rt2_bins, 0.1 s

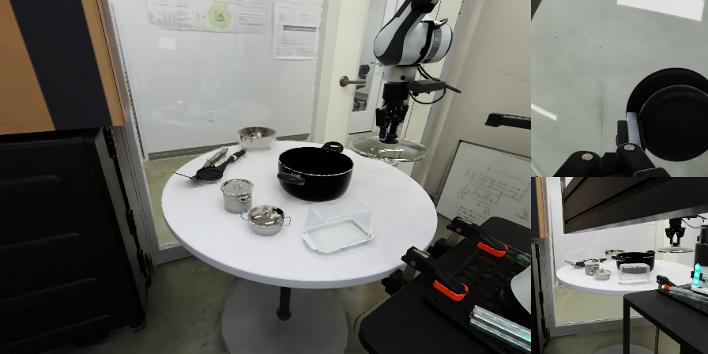R 508 -248 177, -4 -2 -100, 1 100 -2, 48. Camera 44 552 423, 74 -50 -44, -55 -83 2

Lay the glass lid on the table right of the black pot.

0 127 128 109 128 128 129 233
